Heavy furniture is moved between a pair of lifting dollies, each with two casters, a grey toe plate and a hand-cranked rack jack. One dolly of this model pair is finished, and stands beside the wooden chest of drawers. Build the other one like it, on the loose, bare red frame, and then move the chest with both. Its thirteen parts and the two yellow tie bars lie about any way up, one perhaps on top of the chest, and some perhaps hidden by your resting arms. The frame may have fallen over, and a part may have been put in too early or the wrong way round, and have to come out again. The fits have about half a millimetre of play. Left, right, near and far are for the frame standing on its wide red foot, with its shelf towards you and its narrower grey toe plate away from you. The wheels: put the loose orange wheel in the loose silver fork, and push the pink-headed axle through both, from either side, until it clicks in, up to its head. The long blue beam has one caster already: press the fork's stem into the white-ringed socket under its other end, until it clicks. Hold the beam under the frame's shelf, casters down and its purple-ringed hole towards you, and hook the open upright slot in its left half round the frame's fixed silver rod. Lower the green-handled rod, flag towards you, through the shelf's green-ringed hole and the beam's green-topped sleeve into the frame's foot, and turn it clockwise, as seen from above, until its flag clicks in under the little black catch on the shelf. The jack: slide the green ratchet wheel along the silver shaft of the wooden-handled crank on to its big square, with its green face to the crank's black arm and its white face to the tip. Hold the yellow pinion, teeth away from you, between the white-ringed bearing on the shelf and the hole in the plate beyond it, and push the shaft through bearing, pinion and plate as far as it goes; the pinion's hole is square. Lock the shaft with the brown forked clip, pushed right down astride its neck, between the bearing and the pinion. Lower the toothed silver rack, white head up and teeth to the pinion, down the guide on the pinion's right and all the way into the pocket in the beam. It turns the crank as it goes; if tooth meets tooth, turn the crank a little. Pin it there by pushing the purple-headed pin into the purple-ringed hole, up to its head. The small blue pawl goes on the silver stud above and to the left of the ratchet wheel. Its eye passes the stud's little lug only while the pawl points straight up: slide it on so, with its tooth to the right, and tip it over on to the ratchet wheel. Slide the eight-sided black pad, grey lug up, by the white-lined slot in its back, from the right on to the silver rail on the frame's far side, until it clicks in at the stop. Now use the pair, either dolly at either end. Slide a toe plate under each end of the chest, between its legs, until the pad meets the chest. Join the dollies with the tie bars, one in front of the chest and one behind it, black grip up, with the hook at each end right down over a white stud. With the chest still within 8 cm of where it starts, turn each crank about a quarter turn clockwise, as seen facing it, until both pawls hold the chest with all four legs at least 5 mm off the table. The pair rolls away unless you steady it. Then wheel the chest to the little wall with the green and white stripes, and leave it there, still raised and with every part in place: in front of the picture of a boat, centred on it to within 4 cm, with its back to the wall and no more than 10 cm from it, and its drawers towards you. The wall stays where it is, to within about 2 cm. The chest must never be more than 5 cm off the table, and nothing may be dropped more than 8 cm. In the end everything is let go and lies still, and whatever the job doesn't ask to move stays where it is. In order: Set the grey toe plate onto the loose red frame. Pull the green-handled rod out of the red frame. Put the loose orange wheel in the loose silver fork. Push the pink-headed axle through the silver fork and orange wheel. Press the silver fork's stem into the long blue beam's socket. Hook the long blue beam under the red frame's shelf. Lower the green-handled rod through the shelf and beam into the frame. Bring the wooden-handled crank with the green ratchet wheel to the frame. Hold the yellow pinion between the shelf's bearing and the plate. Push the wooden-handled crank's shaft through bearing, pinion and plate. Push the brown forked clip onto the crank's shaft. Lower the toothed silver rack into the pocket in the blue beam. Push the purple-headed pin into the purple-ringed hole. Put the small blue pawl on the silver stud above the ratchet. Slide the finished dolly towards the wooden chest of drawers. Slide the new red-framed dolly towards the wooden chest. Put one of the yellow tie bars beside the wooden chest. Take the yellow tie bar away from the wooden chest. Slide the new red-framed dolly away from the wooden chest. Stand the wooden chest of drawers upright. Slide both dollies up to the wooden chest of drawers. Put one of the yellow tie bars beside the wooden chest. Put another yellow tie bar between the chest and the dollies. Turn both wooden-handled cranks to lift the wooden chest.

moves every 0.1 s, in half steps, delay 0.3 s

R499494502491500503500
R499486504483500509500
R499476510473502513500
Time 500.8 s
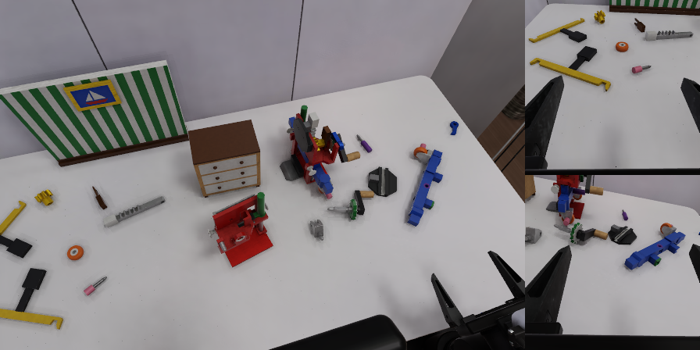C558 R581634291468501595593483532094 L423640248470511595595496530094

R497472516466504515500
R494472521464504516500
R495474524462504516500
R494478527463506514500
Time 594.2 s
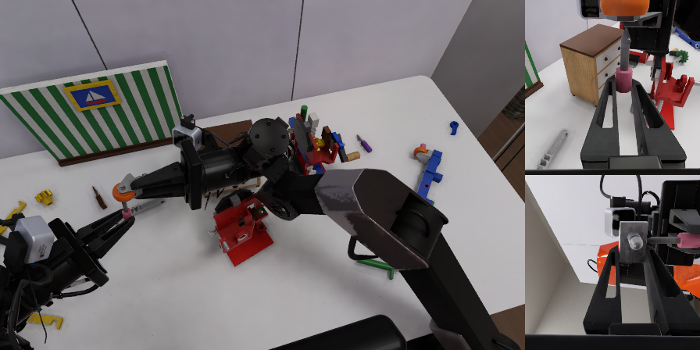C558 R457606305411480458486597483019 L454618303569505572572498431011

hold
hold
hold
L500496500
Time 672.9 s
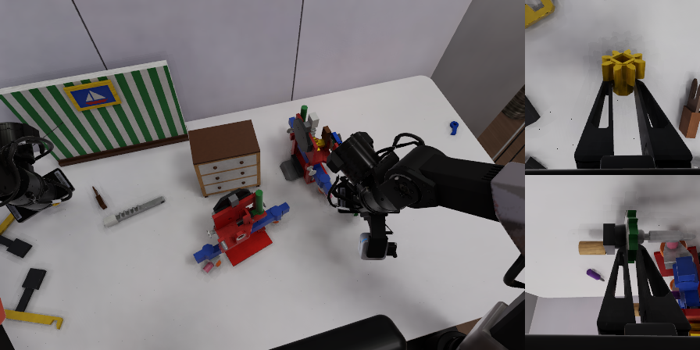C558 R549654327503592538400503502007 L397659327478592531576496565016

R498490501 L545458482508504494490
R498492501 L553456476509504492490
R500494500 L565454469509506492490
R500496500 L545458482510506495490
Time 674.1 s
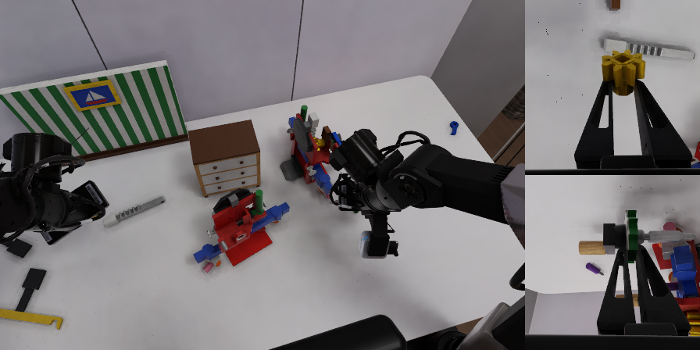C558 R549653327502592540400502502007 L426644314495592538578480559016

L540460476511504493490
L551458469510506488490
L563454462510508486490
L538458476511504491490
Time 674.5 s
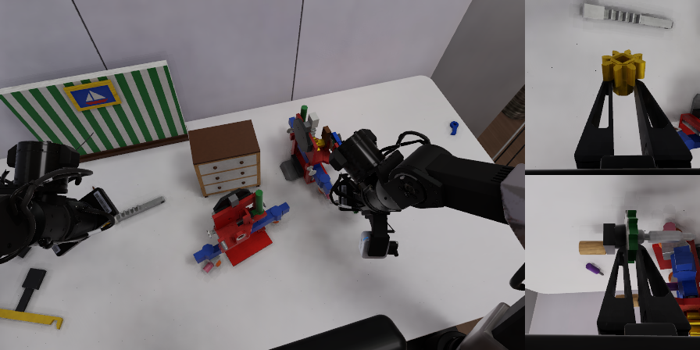C558 R549653327502592540400502502007 L435639308501591541578474557016

L540460476512506489490
L551458469510506486490
L563454462511508483490
L540460476512506489490
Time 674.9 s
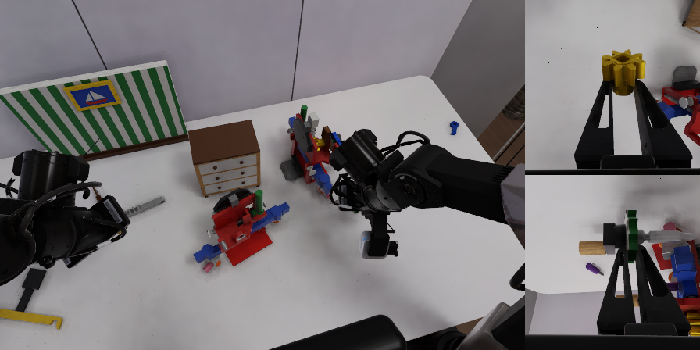C558 R549653327502592540400502502007 L444634303509590543578466553016

L541462481510506486490
L556460479510506480490
L570456475511508476490
L544464484510506486490
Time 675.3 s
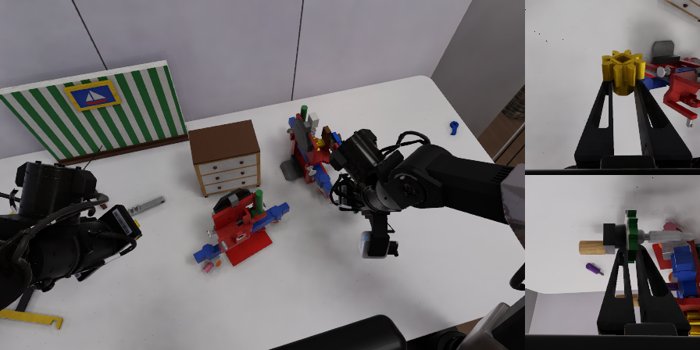C558 R549653327502592540400502502007 L453629298519587546576457549016

L548472493509506484490
L565476500507508477490
L579474500505510475490
L574488511503510476490
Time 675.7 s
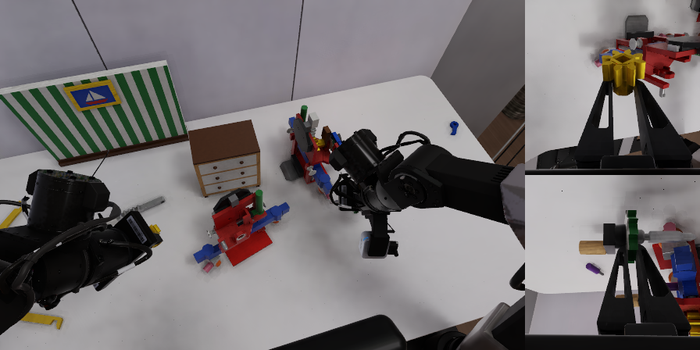C558 R549653327502592540400502502007 L464625295530583547572448546016

L575500522500510477490
L573508528500508479490
L565516528499508483490
L549518525498506487490
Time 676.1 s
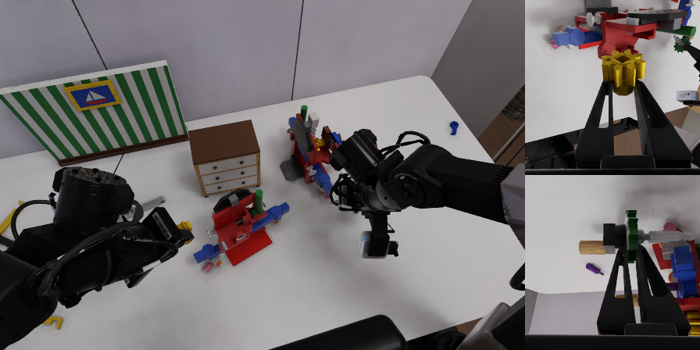C558 R549653327502592540400502502007 L478623297547576545565436541016

L537518522497504489490
L530512517500502492490
L522510511502502494490
L515510506502502494490
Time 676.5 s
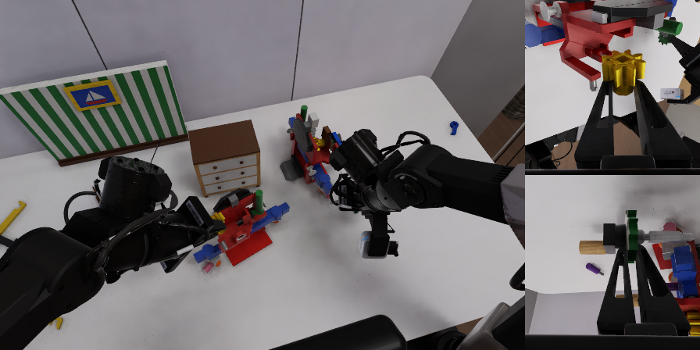C558 R549653327502592540400502502007 L488628302555573540560432541016

L509508505
L507506504
L508502502
L510500503504502495490
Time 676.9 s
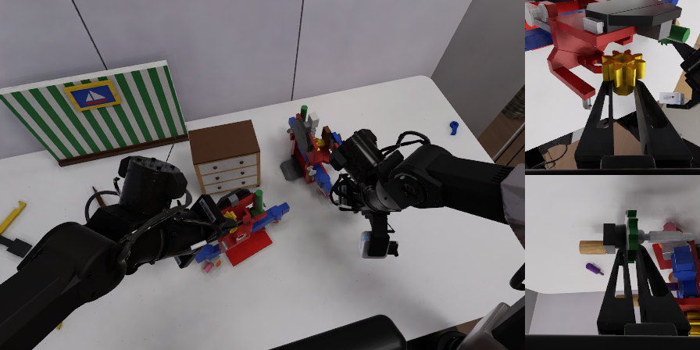C558 R549653327502592540400502502007 L491632303557572539559431541016

L510502503
L506502502
hold
L501494498
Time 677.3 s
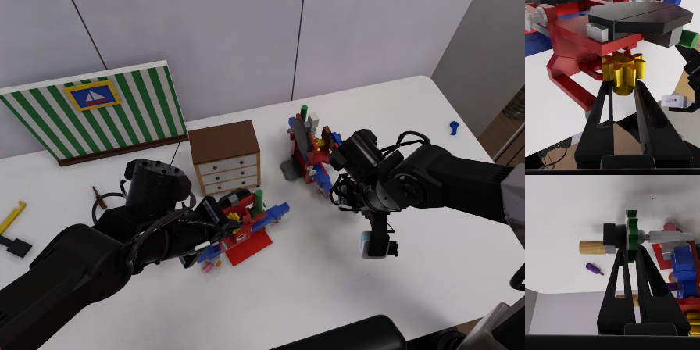C558 R549653327502592540400502502007 L492634304559571539558430540016

L501494498
L501494498
L501494498
L501494498
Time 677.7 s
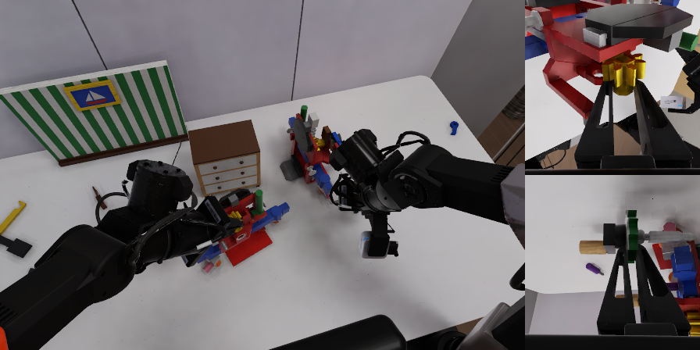C558 R549653327502592540400502502007 L493634305559570540558429540016

L501496498
hold
L498500501
L494502507502502499490
L493504510504504499490
L490504512506504500490
L490508512
L493512508502500499490
L494512507
L493516502
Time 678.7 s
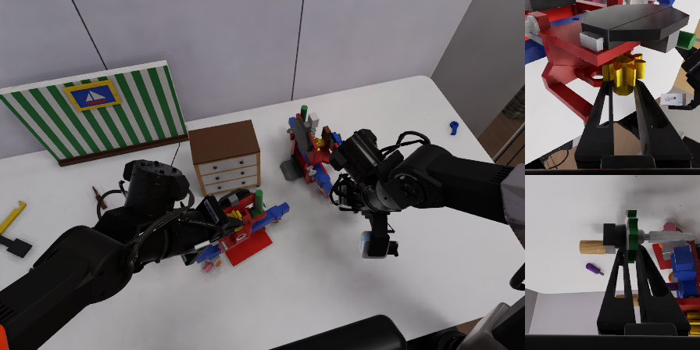C558 R549653327502592540400502502007 L492634305562568540558427536016

L498516501
L499512502
L499514504
L499514504
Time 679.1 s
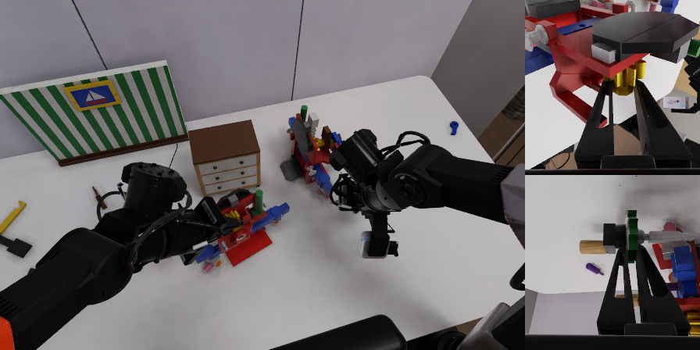C558 R549653327502592540400502502007 L492637306561568540558427536016

L499512504
L501512502
L501512504
L501512504
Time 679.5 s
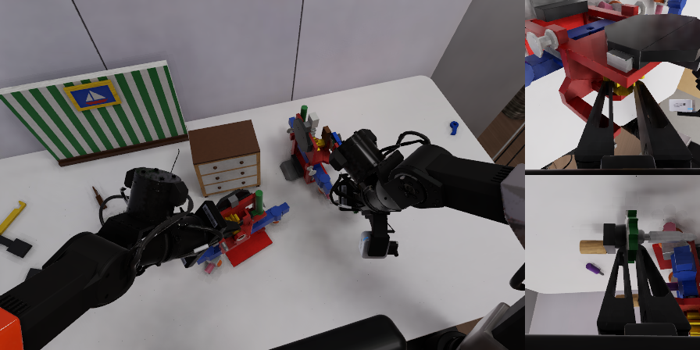C558 R549653327502592540400502502007 L491640306561569540558427537016

L499506504
hold
hold
hold
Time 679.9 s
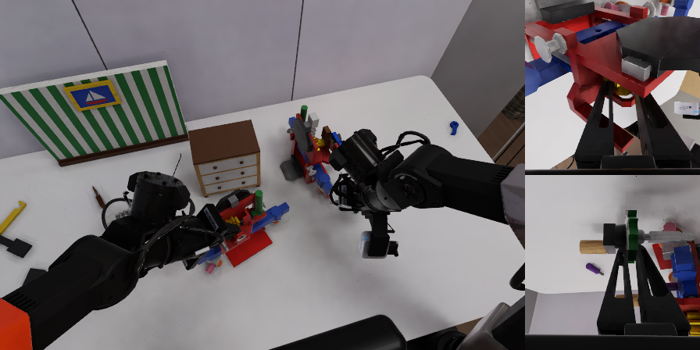C558 R549653327502592540400502502007 L492642306561568540558427536016

hold
L499500502502500501514
L499500502502500501514
L499500502500500500512
hold
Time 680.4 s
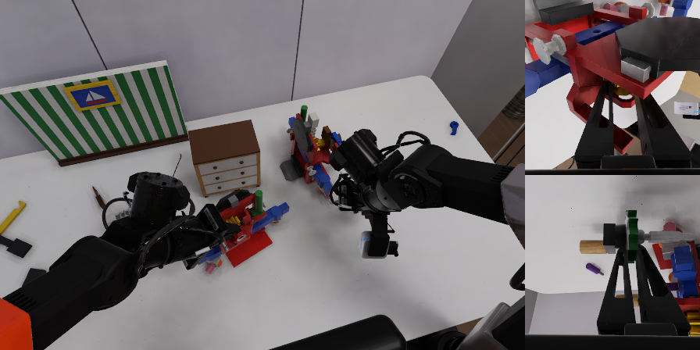C558 R549653327502592540400502502007 L492642306561568540558427536016

hold
hold
hold
R509500492493508502494 L489486495
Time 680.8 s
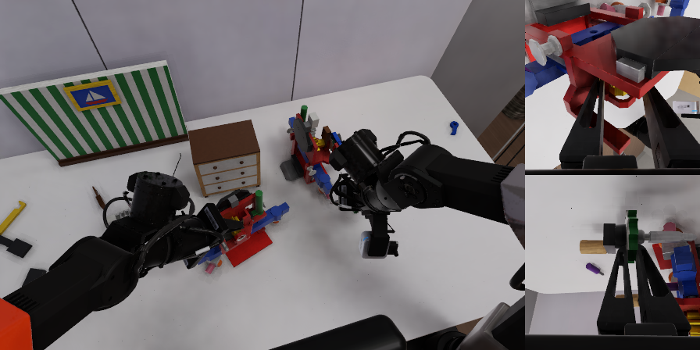C558 R549653327502592540400502502007 L492641306562568540558426535028

R520498483486514506494 L479470487502500501500
R527494471478522510494 L470460474501498498500
R533490466476528512494 L470454468502494494500
R528488460476530512494 L475452459502490492511
R525486459478530512494 L479458452500488492511
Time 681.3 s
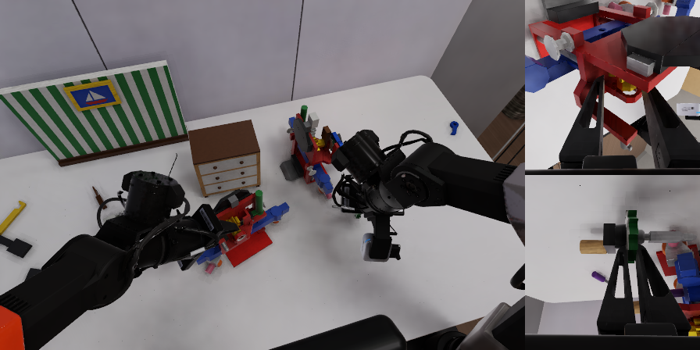C558 R552653323502595531400499510007 L488640304560570539559428538029

R519486464481528513494 L477458443501486490507
R516486467484526512494 L472458440499482489500
R512488474487522509494 L474460446501484490500
R508488473487522509494 L473460444501482488500
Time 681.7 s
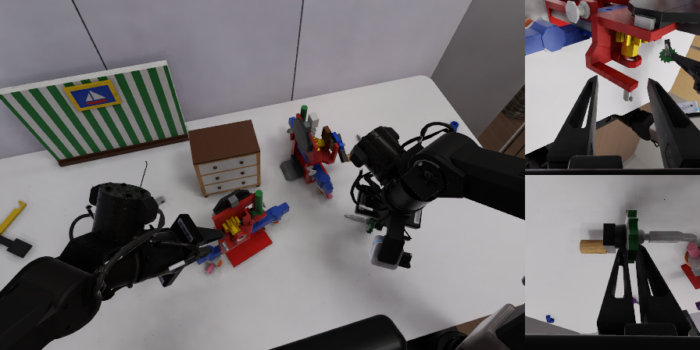C558 R556652315499599515405494530007 L483634296560568542552427544039

R505488470486526511494 L470462439501476484500
R505490475489522509494 L473466444500478485500
R505488470488524511494 L475462449503478482500
R503488463484532512494 L475462451500472479500
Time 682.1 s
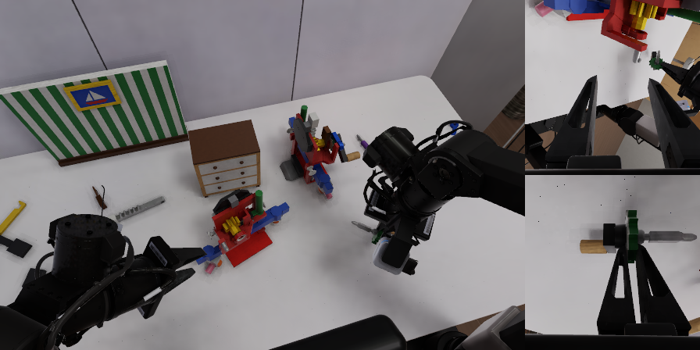C558 R558650309494600506412492546007 L477630285557566549539426554039

R502488459483534514494 L476464460499470475500
R499488460483534514494 L483460474502472473500
R495488459486534513494 L488464490500472473500
R490488462486534513494 L498462501500472473500
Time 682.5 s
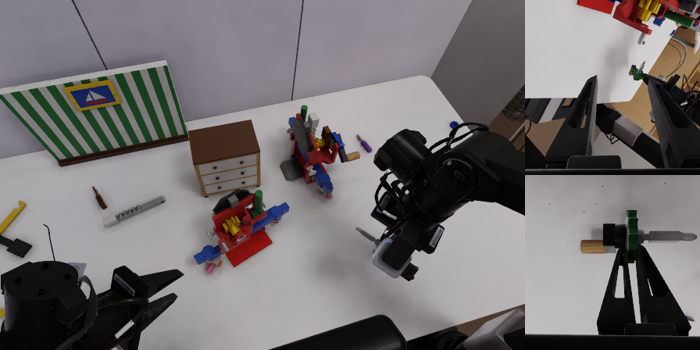C558 R557648303487599499423490563007 L472625277554561558518424563039

R488490463486534513494 L505464518498474470500
R486492463486534513494 L514464529498476470500
R484496464488532513494 L520466544496476470500
R481496465489532516494 L529470550495478469500
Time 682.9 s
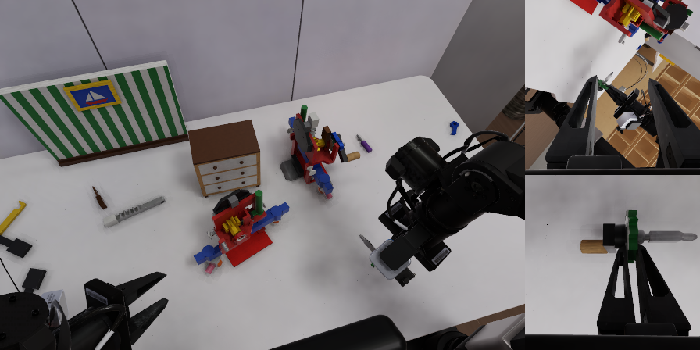C558 R556646296477597493443492582007 L470619277552553567491426566039

R481498467489532516494 L534474562495480467500
R479498471490532514494 L541480566495482469500
R485498481493518508494 L530490546497490480500
R480500482495518511494 L517494520500498492500
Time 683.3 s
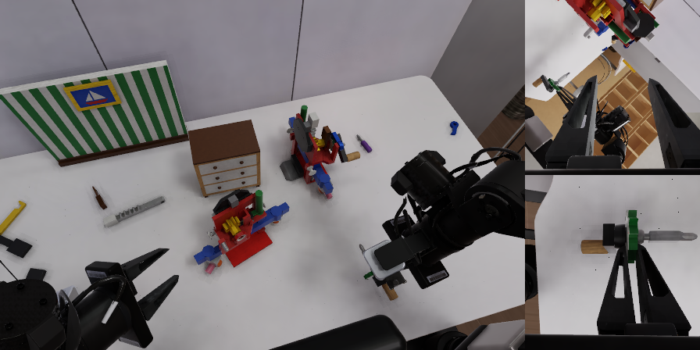C558 R553645290468594492463496593007 L473615285550547573467432566039

R473502479492530514494 L505494504
R465504477490532518494 L502488499
R462504480492530521494 L502488499
R455502484496528522494 L504488499
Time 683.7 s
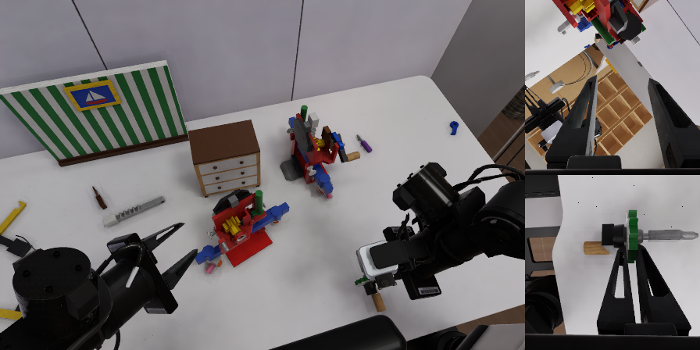C558 R548646286459591494485500599007 L477615292549545575456439566039

R450498487497528524494 L502492499
R442490493500526527494 L502494499
R438486498504524528494
R432480503505522531494
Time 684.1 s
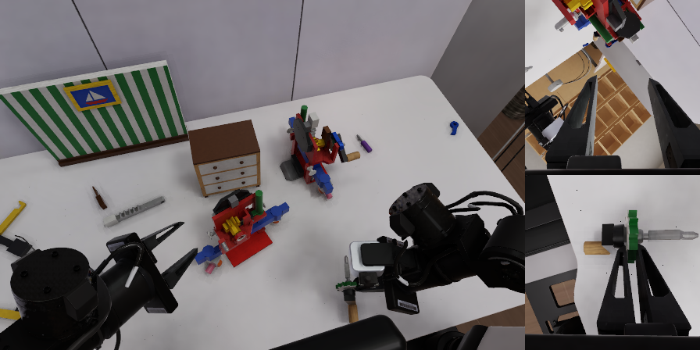C558 R539646283445584501509504600007 L477614292550543575456438565039

R430476504505522531494
R432470505508520529494
R434464505510516530494
R455478503505510518494
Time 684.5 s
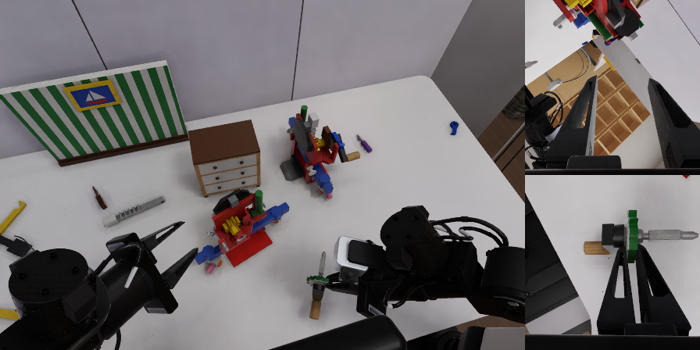C558 R526642285430570516527504596007 L477614292550543575455438565039

R457476506506510516494
R449466510508516521494
R455472505507512519494
R455470503507512519494
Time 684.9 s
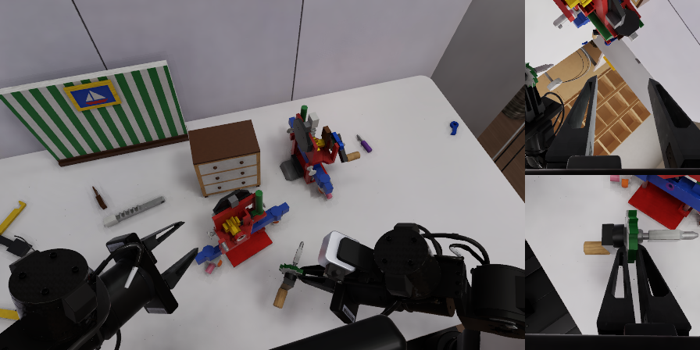C558 R516635286423557528536504593007 L477614292550543575455438565039

R449460510510516522494
R457466506509512519494
R454466507509516519494
R451458511512522522494
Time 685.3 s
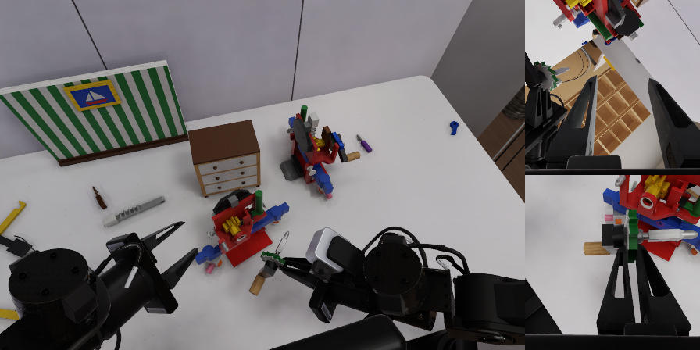C558 R507627288419542540546504589007 L477614292550543575455438565039

R460470503508512515494
R464478502507512511494
R466474509509520513494
R463474504509516513494
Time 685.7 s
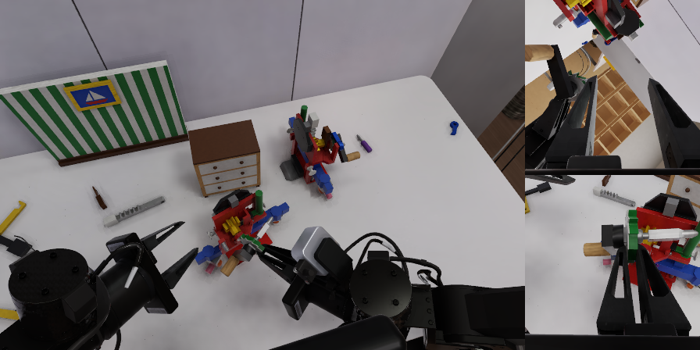C558 R499620290419528552555504584007 L477614292550543575455438565039

R468484503508516509494
R472486504508518509494
R473486500508516509494
R477492501507512506494
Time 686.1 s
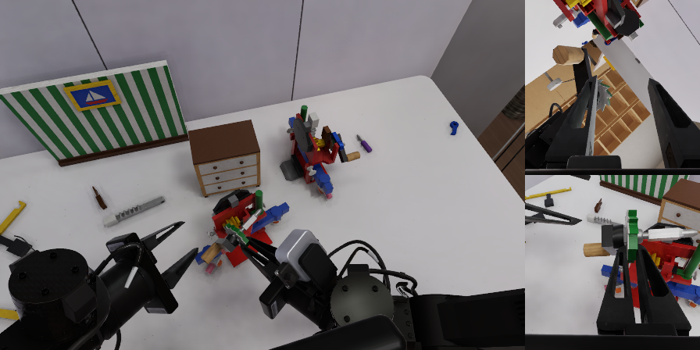C558 R495615292425518564565505576007 L477614292550543575455438565039

R484496499503506503494
R485498500504510501494
R485494502506516502494
R479494500505516504494
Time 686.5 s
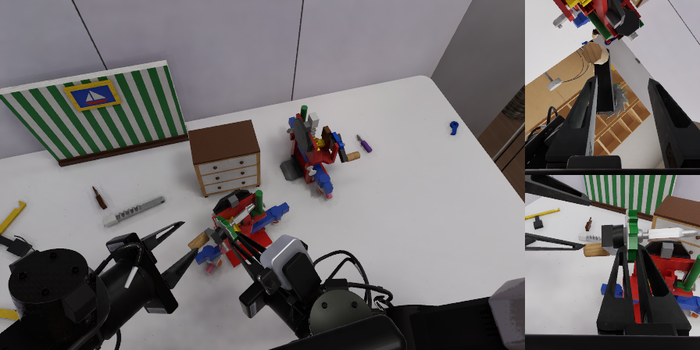C558 R491613292430512571572505570007 L477614292550543575455438565039

R479498500505516504494
R484500499504510501494
R488502499
R494502498
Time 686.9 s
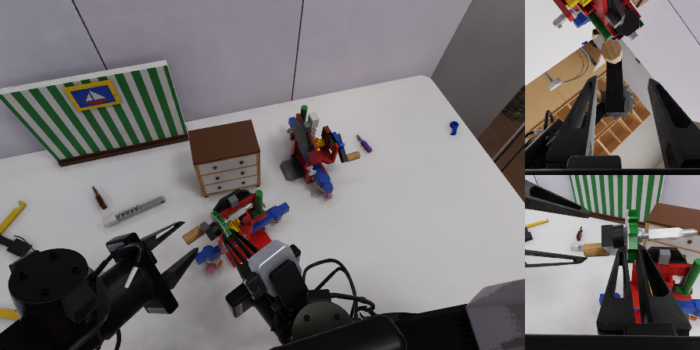C558 R490611293439507579579504561007 L477614292550543575455438565039

hold
hold
hold
hold
